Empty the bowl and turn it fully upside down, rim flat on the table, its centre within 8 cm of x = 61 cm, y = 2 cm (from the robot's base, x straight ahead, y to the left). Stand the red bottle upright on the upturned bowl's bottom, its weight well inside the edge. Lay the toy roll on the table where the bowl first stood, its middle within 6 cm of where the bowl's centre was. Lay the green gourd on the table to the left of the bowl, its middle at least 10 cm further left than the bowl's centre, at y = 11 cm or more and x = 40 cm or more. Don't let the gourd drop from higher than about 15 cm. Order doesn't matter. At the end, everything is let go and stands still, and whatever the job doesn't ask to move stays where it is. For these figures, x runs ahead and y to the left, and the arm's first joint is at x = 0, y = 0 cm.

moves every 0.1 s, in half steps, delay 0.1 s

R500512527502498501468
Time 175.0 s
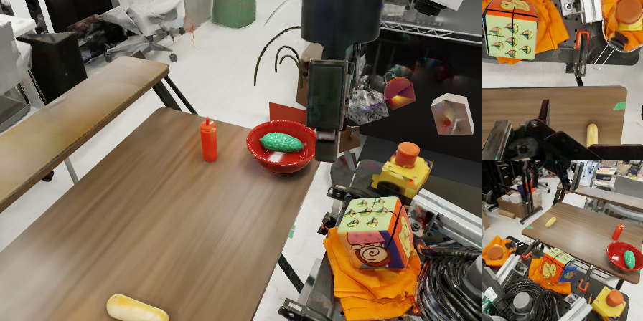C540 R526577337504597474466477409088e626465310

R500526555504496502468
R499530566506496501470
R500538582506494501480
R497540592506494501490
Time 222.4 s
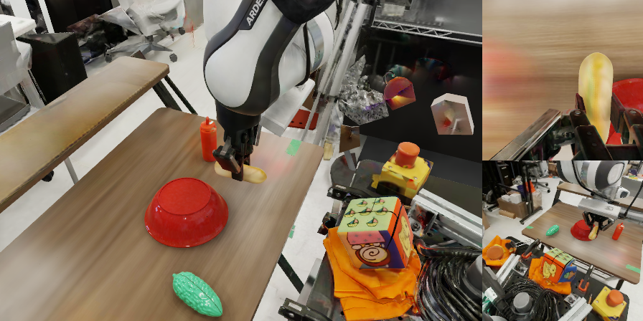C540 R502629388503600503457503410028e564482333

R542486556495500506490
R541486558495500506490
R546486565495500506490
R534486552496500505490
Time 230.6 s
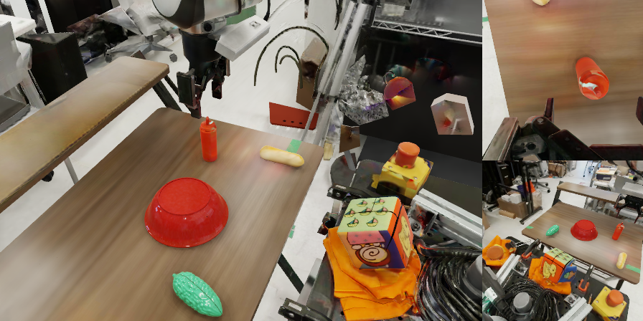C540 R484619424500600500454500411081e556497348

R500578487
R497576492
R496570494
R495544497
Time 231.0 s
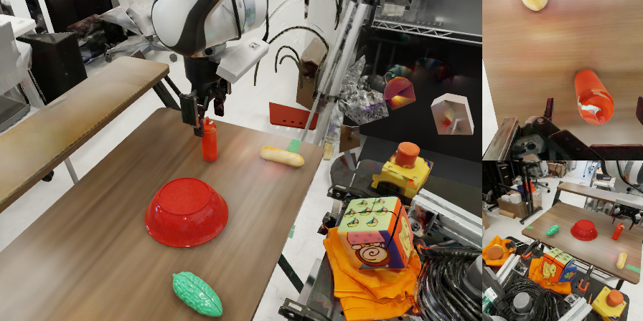C540 R485630422503600499455501411081e553501349

R492524498501502507500
R491506500501502507500
R488498501501502507500
R488498501499502506460
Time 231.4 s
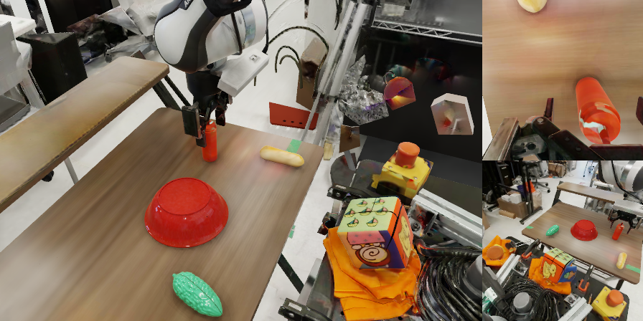C540 R485635421504600500455502411081e552503350

R490498502499502506460
R492498498499502506460
R494500499499502506460
R498500499498500504460
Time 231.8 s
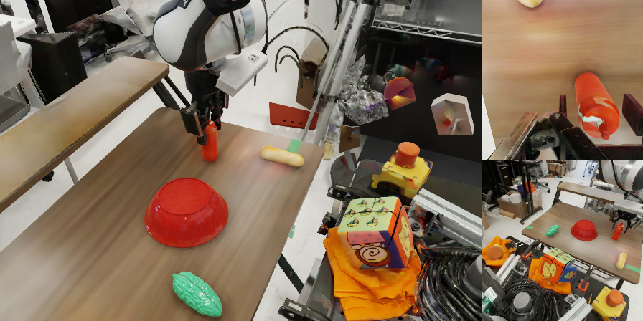C540 R484634422502600500454501411053e552503350

R504502497499500502460
R505500498500498500462
R505500498500498500466
R504500495500498500466
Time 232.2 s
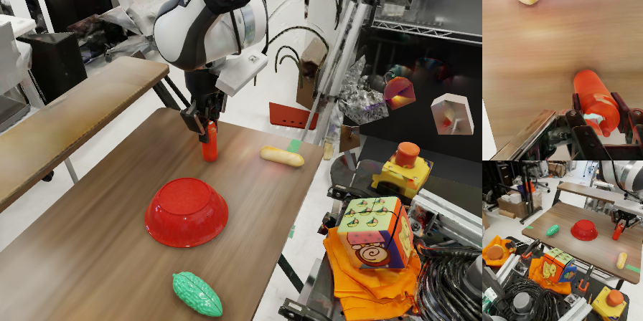C540 R483634422500600500453500412034e552503350

R504500495500498500466
R504500495
R504498497
R504498497
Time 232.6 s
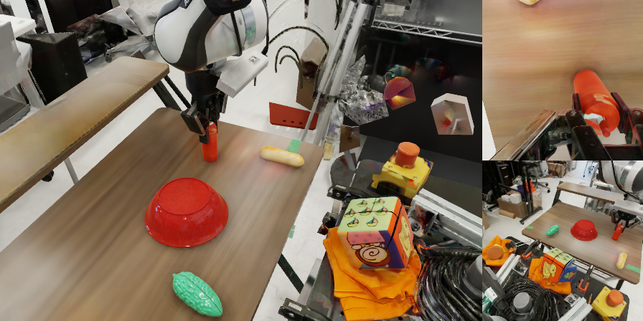C540 R483635422500600500454500411034e552503350

R504496497
R504474497
R502452496
R501422498
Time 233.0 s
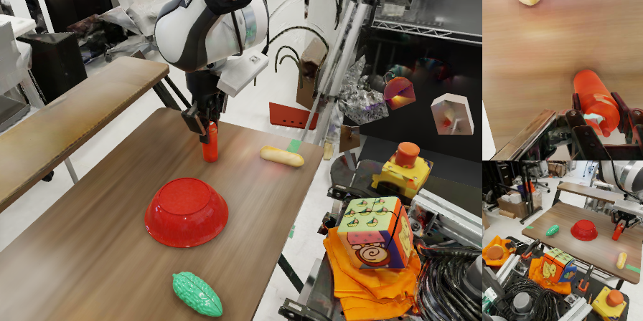C540 R483634422500600500454500411034e552502350

R504398497
R509416495
R513444495
R516474494499498493490
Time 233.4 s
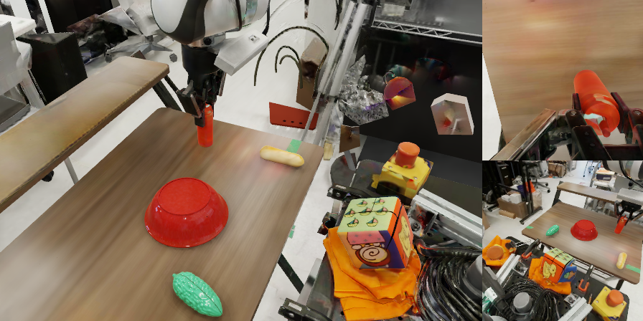C540 R482623422497600500453498412034e555498349

R517494497500498491490
R514500498502498492490
R510498503502498492490
R503496504
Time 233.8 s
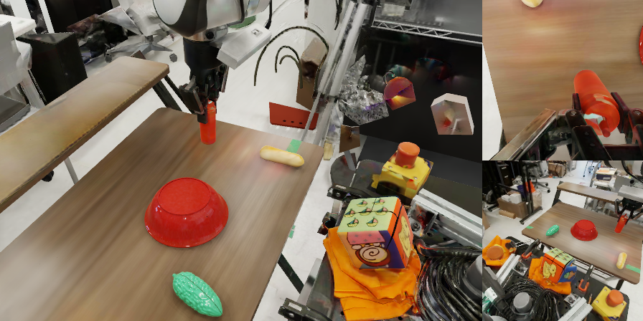C540 R484621421499600499454499411034e557496348

R498494504
R496494505
R495494506
R496496505
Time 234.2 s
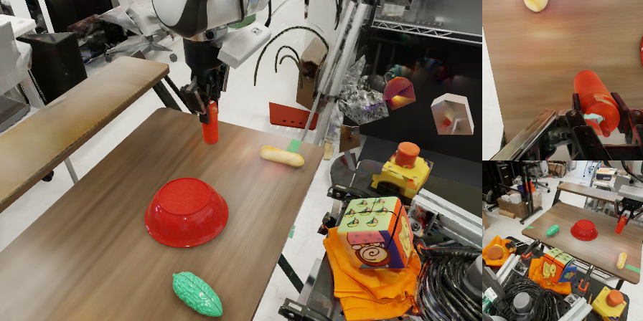C540 R484621421501600500455500411034e556496347

R496498505
R496502503
hold
R499504502
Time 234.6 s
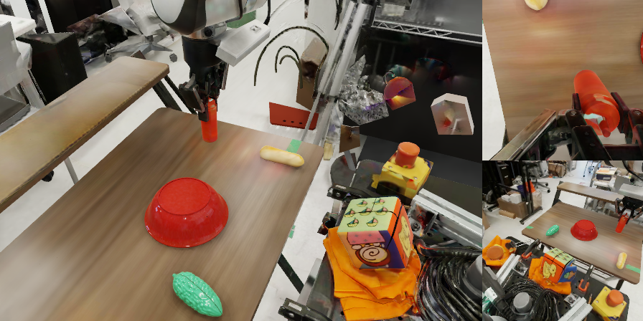C540 R484620421501600500454500411034e556496347

R499504502
R494484477
R488464452
R484458423
R483456403
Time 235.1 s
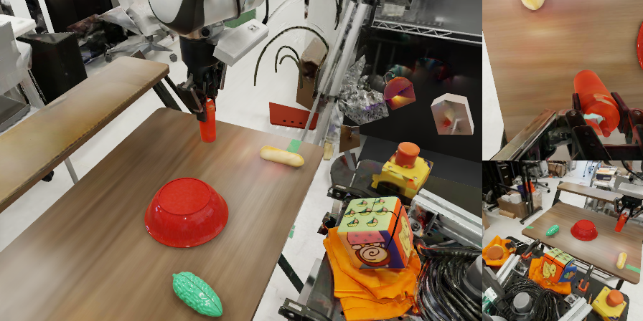C540 R482619419501600500454500411034e556495346

R493462396
R501474394
R504484395
R505490400
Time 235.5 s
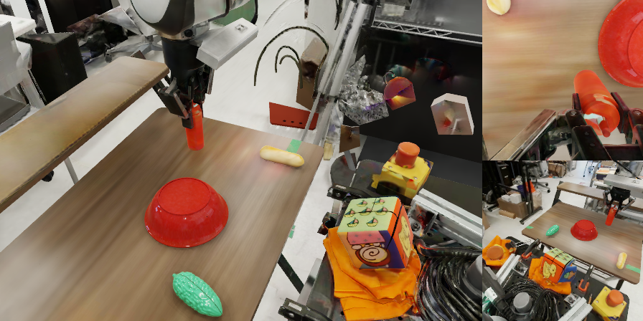C540 R478614406502600500454500411034e557490340

R502492401
R498494403
R496494409502500505490
R500494431504500506490
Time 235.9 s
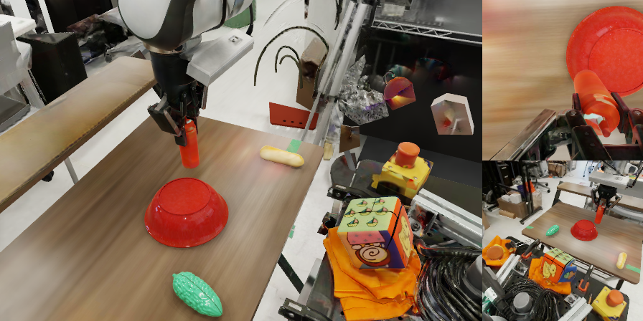C540 R476614392503600499454500411034e559487334

R502502445504500506490
R504510455502502505490
R504514460501502507490
R503514466501500507490
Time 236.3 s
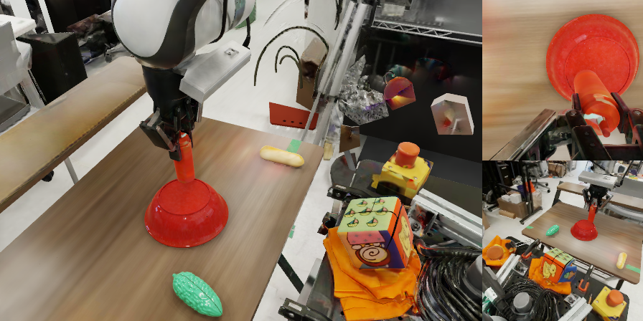C540 R475615383503600499454501411034e559486331

R503514475501500507490
R503514481
R503516486
R502518487
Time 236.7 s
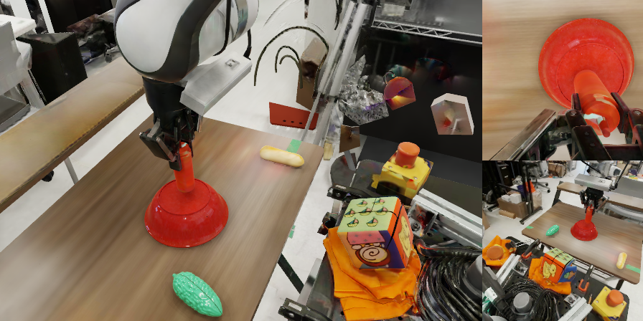C540 R475617381503600500454501411034e559486331

R499520488
R498520490
R497518492
R496514494
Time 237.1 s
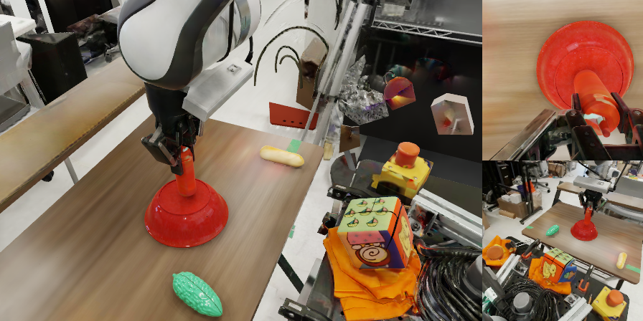C540 R476619380503600500454501411034e559486331

R496512494
R496508494
R496508494
R496508494
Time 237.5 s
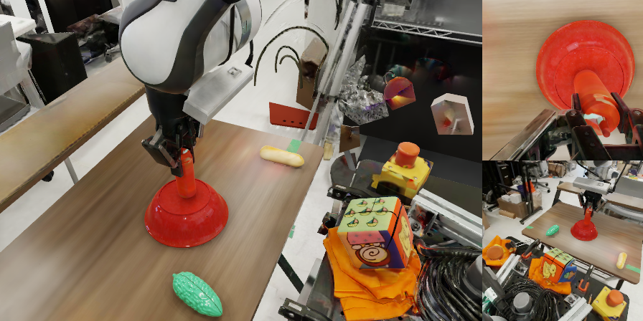C540 R476620380502600500454501411034e558486331

R498504495
R497502496
hold
hold
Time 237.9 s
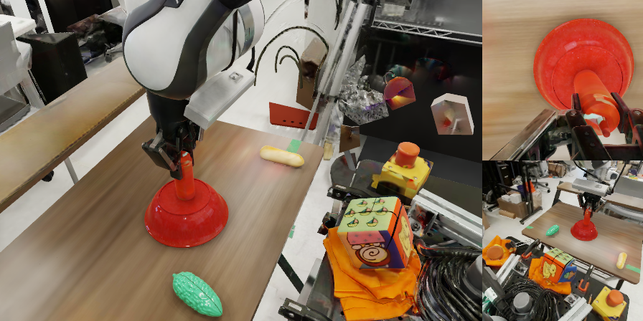C540 R475621379500600500454500411034e558486330

hold
hold
hold
R502498501500498500540
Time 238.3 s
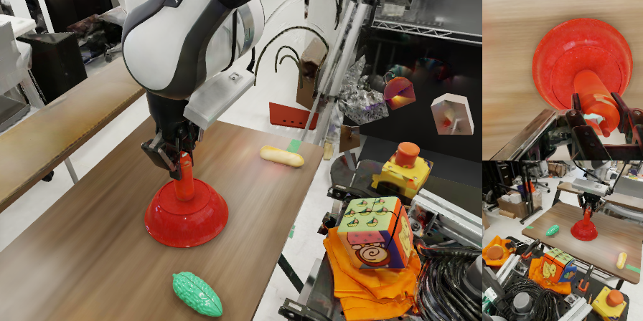C540 R475621379500600500453500412034e558486330

R502498501500498500540
R502498501500498500540
R502498501500498500534
R502498501500498500524
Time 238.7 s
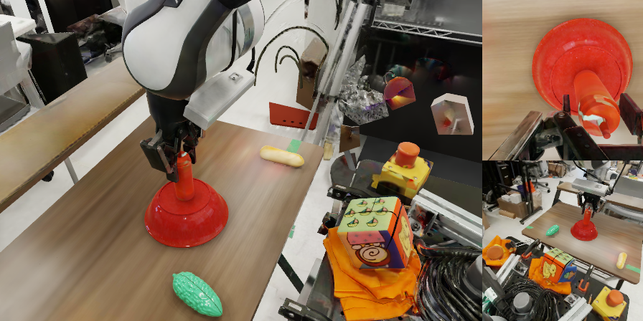C540 R475621379500600500453500412056e558486330

R502498501500500500515
R502498501500500500506
hold
hold
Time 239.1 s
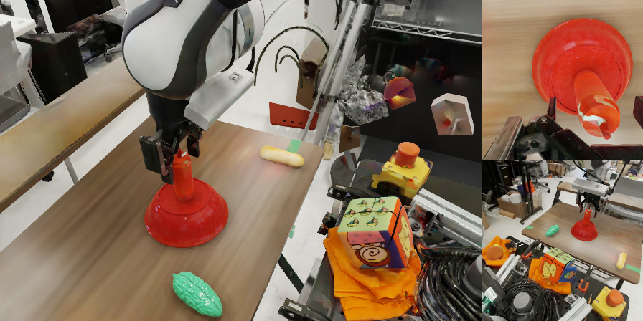C540 R475621379500600500454500411076e559486330

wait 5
R500464500
R500432500
R504392497
R511364496
R542362483
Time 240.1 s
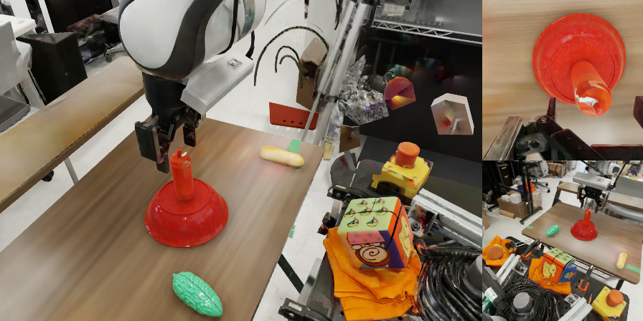C540 R474612379498600499454498411076e563482330

R567372468501500494500
R573414465502502492500
R565452467504502493500
R552480476504504493500
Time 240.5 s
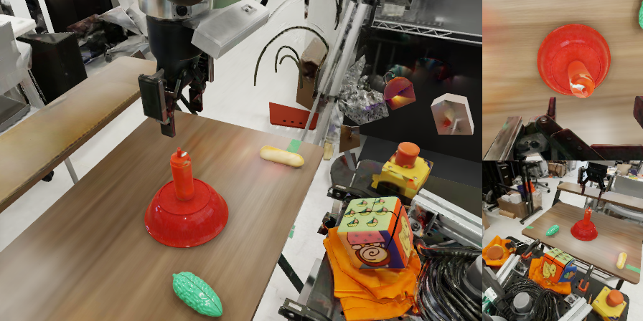C540 R479594376497600498455497411076e574474327

R539494484504504493500
R530496488504504493500
R526494493505504494500
R523490494505504494500
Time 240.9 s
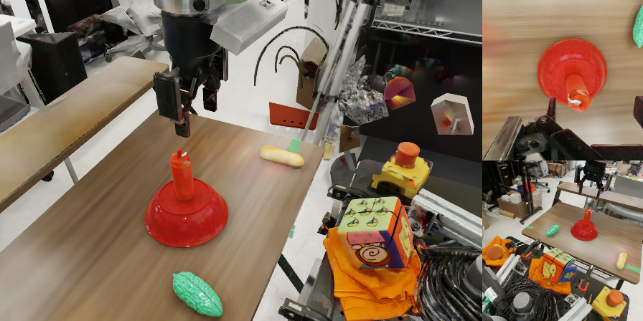C540 R485593373498600498455497411076e580471326

R520490496504504495500
R514490498504504495500
R511492501504504495500
R508494502504504495500
